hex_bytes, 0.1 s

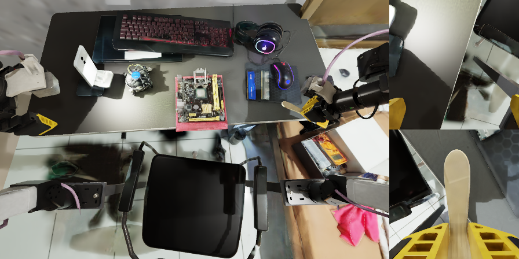R 370 463 204, -33 93 14, 53 6 85, 17. L -364 360 166, 23 97 8, 39 -1 -92, 94. Camera 547, 1 96 29, 100 -1 0

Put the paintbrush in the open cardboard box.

76582D7C27F37F783EDDE800800800800800800000
